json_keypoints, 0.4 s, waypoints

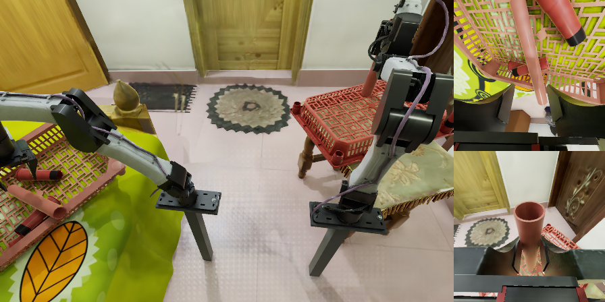R 476 -359 330, 97 -22 -3, -23 -97 -1, 33. L -95 704 184, -10 27 -96, 80 -56 -23, 66. Camera -406 2 720, 66 16 -73, 16 -98 -7
{"right": {"points": [359.3, -332.3, 333.5, 482.1, -333.7, 329.9, 470.2, -384.9, 329.6]}, "left": {"points": [-83.5, 672.0, 298.8, -60.7, 680.1, 173.7, -129.1, 728.0, 193.8]}}

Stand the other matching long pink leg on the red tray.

{"right": {"points": [359.2, -332.3, 333.4, 478.3, -349.5, 329.7, 473.8, -369.0, 329.5]}, "left": {"points": [-84.0, 669.4, 294.8, -60.3, 672.7, 169.4, -130.7, 720.4, 187.5]}}
